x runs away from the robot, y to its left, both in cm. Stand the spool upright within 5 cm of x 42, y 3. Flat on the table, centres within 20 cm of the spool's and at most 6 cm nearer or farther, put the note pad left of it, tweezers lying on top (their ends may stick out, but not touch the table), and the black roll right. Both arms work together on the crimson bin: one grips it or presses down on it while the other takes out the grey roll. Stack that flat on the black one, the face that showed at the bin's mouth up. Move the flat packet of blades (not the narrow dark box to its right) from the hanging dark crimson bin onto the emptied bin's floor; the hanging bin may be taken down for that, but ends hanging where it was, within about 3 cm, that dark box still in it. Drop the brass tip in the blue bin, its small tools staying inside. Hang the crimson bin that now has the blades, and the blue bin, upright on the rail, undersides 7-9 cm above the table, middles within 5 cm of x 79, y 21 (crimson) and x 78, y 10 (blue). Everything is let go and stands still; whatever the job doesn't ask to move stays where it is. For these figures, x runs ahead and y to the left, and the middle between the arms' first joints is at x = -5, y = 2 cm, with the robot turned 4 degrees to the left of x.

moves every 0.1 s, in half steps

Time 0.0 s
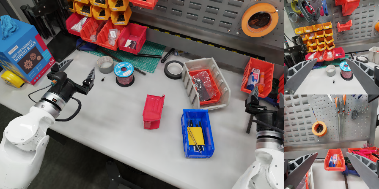C559 R608638333530497595595510471083e544677208 L442630358536508593592515463083e388671234

L519514521489500504460
L539528541478502506460
L565538566467504510461
L578544580459504513480e488414647
L566552579452506516492e440344651
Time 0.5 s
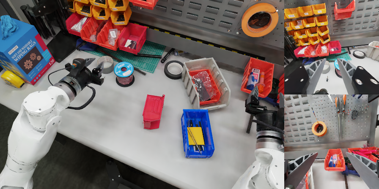C559 R608638333530497595595510471083e544677208 L455639370538532587590510457031e389662254

L537576580439504524500e437296643
L469592550429502528500e429264602
L403592523425500531500e433252558
L361602504433496528500e444284519
L342620492435494524500e462318501
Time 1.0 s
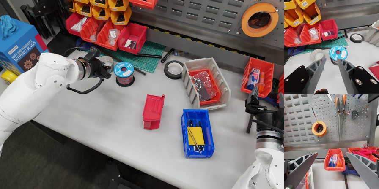C559 R608638333530497595595510471083e544677208 L458656374537569562583504445031e379625272

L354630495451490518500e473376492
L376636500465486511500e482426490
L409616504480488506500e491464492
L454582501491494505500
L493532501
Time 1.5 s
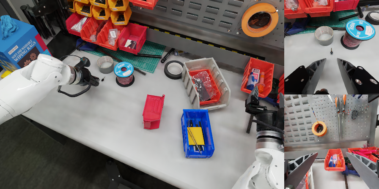C559 R608638333530497595595510471083e544677208 L441678374530582549586499449031e376613272

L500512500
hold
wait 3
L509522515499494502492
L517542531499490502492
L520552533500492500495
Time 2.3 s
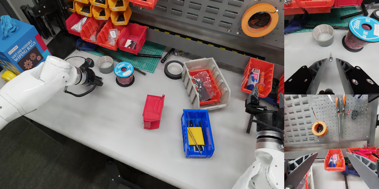C559 R608638333530497595595510471083e544677208 L444684378528582551588500452024e380614275

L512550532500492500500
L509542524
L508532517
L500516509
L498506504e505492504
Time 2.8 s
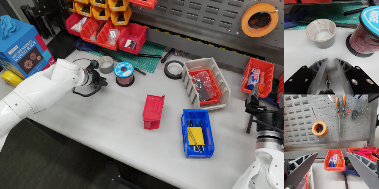C559 R608638333530497595595510471083e544677208 L446691383526582551589500455023e385617279

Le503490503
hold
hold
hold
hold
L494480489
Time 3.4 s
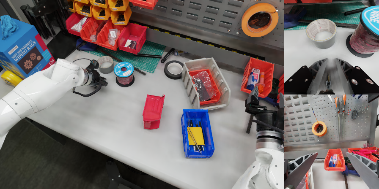C559 R608638333530497595595510471083e544677208 L445691383526582551589500455023e385616279

L486458477497500501500
L474466460491498505500
L469484447488498508500
L470506450488500508500
L477512462489500504500
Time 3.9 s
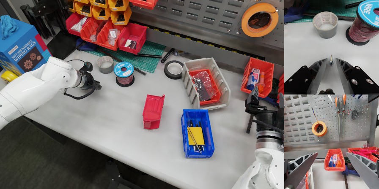C559 R608638333530497595595510471083e544677208 L439688372522587544590500456023e380613275

L489522484492498503500
L498526504e511488509
L502520505e509488508
L497506503
hold
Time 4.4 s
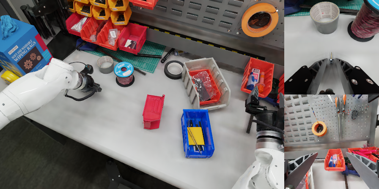C559 R608638333530497595595510471083e544677208 L438691372520589542590500457023e381612276

hold
hold
L500500500501500498484
L500500500501500498484
L498500499500500500493
hold
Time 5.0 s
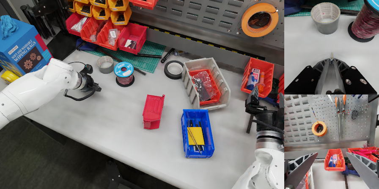C559 R608638333530497595595510471083e544677208 L438691372521588542590499457011e381611276

hold
hold
L508474492500506500500
L517446486500512500500
L530410481503518499500
L538392473503522499500
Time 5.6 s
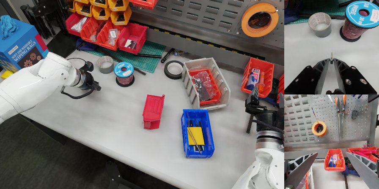C559 R608638333530497595595510471083e544677208 L442680368524589539586500448011e380607274

L553392464503526499500
L557400455502526501500
L570420441499528502500
L576434435501528503500
L586456428501528503500
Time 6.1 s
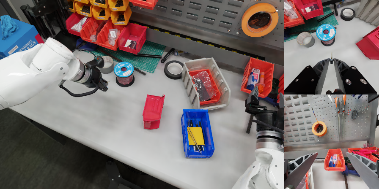C559 R608638333530497595595510471083e544677208 L459660354532589533571500430011e382590272

L592468425500528500500
L595478422500530500500
L597480423500528500500e531462505
L598480421500528500500e538456503
L592480425500528500500
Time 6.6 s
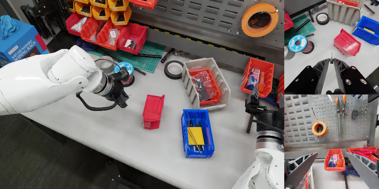C559 R608638333530497595595510471083e544677208 L483655335539589524552500414011e389581273

L582484433500524500500
L574484441500520500500
L559486456500516500500e536464498
L547488468501514498500e532460492
L519492486500506500500
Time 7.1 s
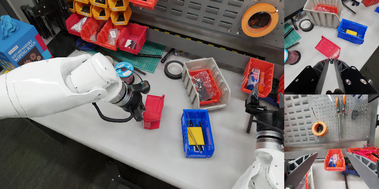C559 R608638333530497595595510471083e544677208 L498652323542589517538500408011e397575274

L503496497
hold
hold
hold
L530508502501506503500
L560518502499512506500
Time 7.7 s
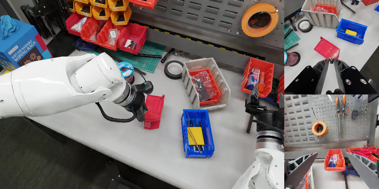C559 R608638333530497595595510471083e544677208 L500653323541590517537500407011e400573275

L594528500497520512500
L611532505496524514500e646494525
L622536505496526514500e664504515
L617538512498524514500
L617538512498524514500
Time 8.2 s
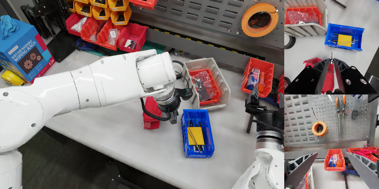C559 R608638333530497595595510471083e544677208 L529662322531595504513500401011e439576279

L618538510498524514500
L593546512500516511500
L565554515499510506500
L528554517
L509550508
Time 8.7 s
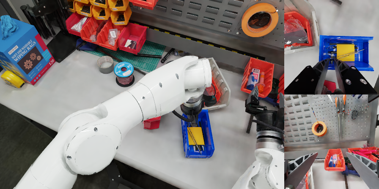C559 R608638333530497595595510471083e544677208 L547674323524597500501500400011e467593275

L498526505
L499510497
hold
hold
L507502479501500498540
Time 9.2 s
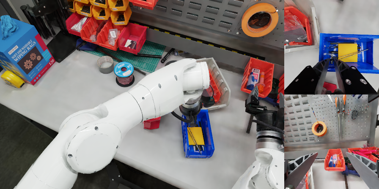C559 R608638333530497595595510471083e544677208 L547676323524597501501500400016e467594275

L511504459501500498540
L515504445497502501540
L518506449499502502540
L521508457500500500529
L524510456500502500514
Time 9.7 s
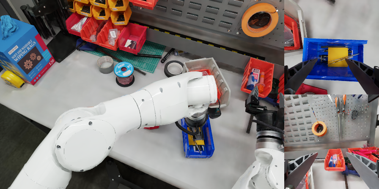C559 R608638333530497595595510471083e544677208 L551678313525597501502500400082e465590275

L522510464
L520510465e518494484
L511508479e512494488
hold
L498500505
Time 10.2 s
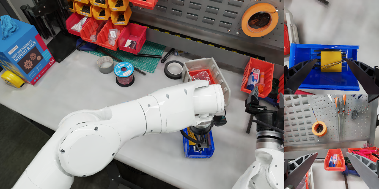C559 R608638333530497595595510471083e544677208 L554679307524597500501500400083e467590273

L498500504
L498500504
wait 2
L502514501
L504528502
L505534498
L505530498
L505526498
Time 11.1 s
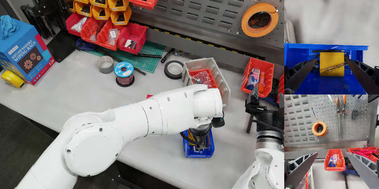C559 R608638333530497595595510471083e544677208 L555685308524597501501501400083e468593274

L507524499
L504514500
L503506499
hold
hold
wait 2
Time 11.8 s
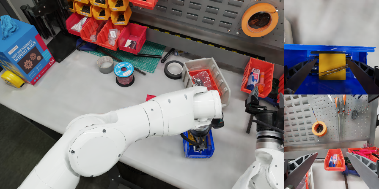C559 R608638333530497595595510471083e544677208 L555687308524597501501501400083e469595274

L501500498498500499478
L501500498498500499478
L500500500500500500486
L500500500500500500486
L500500500500500500486
L504480500
L509458500
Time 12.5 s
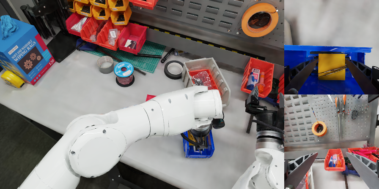C559 R608638333530497595595510471083e544677208 L556687307524597500501499400075e469595273

L509428504
L504412506
L501400507
L500398504
L469416515503496499490
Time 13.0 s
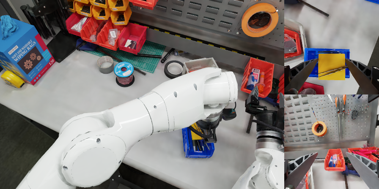C559 R608638333530497595595510471083e544677208 L556664307524597500501499400075e468585270

L438436523
L408468525500494500490
L400490519
L391502520499496502490e412448512
L393502519e419452501
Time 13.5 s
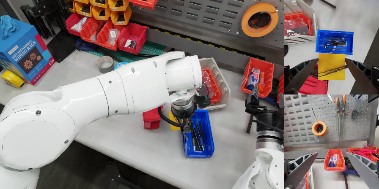C559 R608638333530497595595510471083e544677208 L533659314525597501505500400075e448571274

L388502525501496503490
L388502527499494502490
L391502524
L393502525500496500490
L393502525498494499490
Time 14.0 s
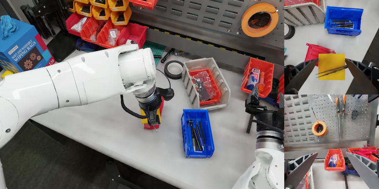C559 R608638333530497595595510471083e544677208 L506660322524597502509500400075e428565274

L391502524498494499490e430482485
L396512522500494500490e437488485
L397522525
L430554515
L461580505498496499490
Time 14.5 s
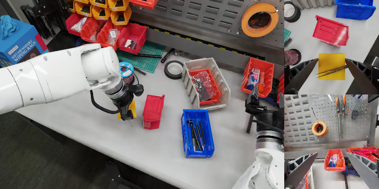C559 R608638333530497595595510471083e544677208 L484667328525597504512501401075e414566273

L485598494
L494600493
L500588491
L499576493e496546529
L500552496e492538523
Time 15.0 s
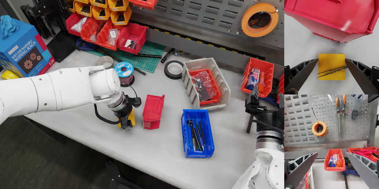C559 R608638333530497595595510471083e544677208 L483688328524597504513501401075e414575280

L501536494
L503514499
hold
hold
hold
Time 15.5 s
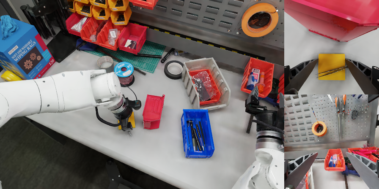C559 R608638333530497595595510471083e544677208 L483691327524597503513500401075e413577281

L502498501500500500514
L502498501500500500509
L500500500500500500507
hold
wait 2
L500474500
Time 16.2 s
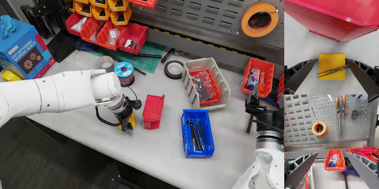C559 R608638333530497595595510471083e544677208 L483690327524597503513500401083e413577281

L500450500
L504418511503498499500
L508400517503496497500
L516384529505492493500
L520378535508490492500e489470475
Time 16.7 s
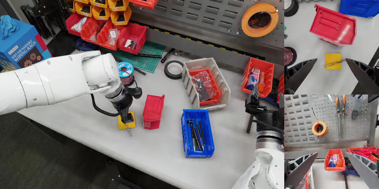C559 R608638333530497595595510471083e544677208 L485669330526596505517500401083e412570276

L536398557511480485500e495486487
L550418576513472480500
L553468593516466479500
L561506599518464475500
L560536596516464474500
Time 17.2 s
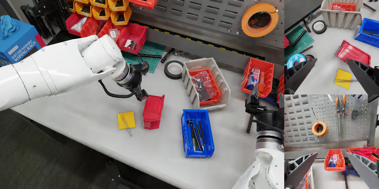C559 R608638333530497595595510471083e544677208 L498658351540588527544507410083e414573279

L561540595515464476500
L561542595513464475500
L563542595513466475500
L559544596515464476500
L559542594515464476500e551590533
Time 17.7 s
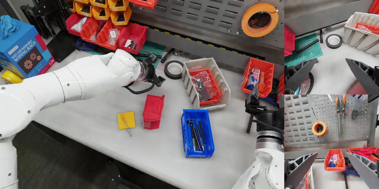C559 R608638333530497595595510471083e544677208 L513667376545573552571506430083e424587287

L552540582511468479500e550590526
L547534571509472480500
L537526555509478484500
L526520546507482488500
L510512526503490493500
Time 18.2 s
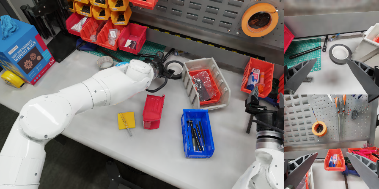C559 R608638333530497595595510471083e544677208 L523674391543562566584500446083e436603290

L502504510
L498498505
L498496504
hold
hold
hold
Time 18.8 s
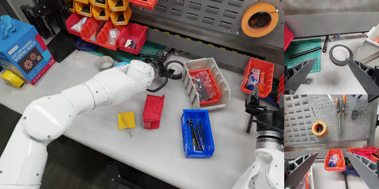C559 R608638333530497595595510471083e544677207 L523674392542561566585499447083e438605290

R489510475491496500460 L508520512500500500494
R476520450482492501460 L516540524500500500494
R461528424474488500460 L516558524
R447538411470484498480 L510558526
R436546411469484497491 L503546519
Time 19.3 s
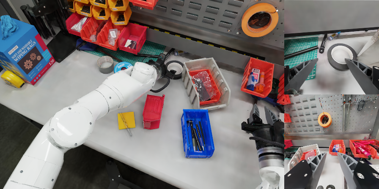C559 R600644321521514597597506478031e547678198 L527682396543561566584499446077e447614288

R429552417468486499500 L497536507
R418554427470486500500 L485522489492500509500
R413556435470486498500 L482512470481502514500
R408564440469486497500e581430370 L476510459478500516500
R406572441469486497500e568426394 L474512456478500515500
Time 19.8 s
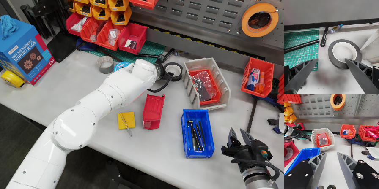C559 R578659302508541591599502490030e559670171 L523686393537571560585500447077e448613287

R415564450473488497500 L475512452484502511500
R429552458479490497500 L476514450488502508500
R446538470485492500500 L478514451493502506500e442484514
R458530477487492499500e523468477 L481514454e442490512
R477516488492496499500e516476488 L493514466
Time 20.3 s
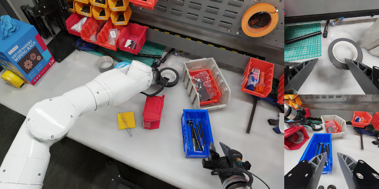C559 R564669294503554584600500497030e566660161 L517687385534576556585500448077e437608290

R492506494 L503512479
L503510488
L501510492
L501510492
L501510492
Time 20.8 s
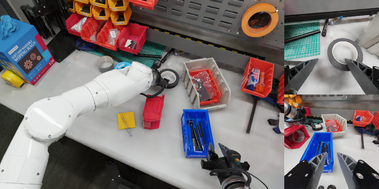C559 R563669293502555584600500497030e567659161 L517687383535576555585500447077e436608290

L501508494
L500508496
L499506497
L499504497
hold
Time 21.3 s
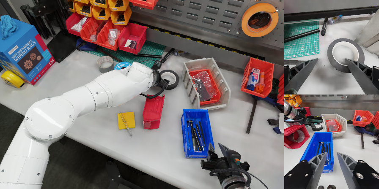C559 R563669293502555584600500497030e567659161 L517688383534576555585500447077e437608290

hold
hold
hold
R499518513 L504504515500500500480
R499538528 L509510528500500500480
R499546532e532468507 L509508539502500501488
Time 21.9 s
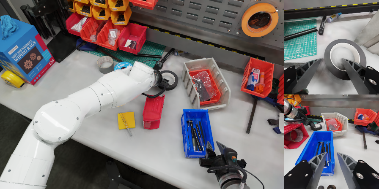C559 R563673297502554584600500497030e568659162 L519690384535577553584500445058e441610290

R500542530e538460508 L508502543
R502536525 L502496531
R503530523 L495496517
R504514515e514486508 L493494510
R502504505e513484501 L495494507
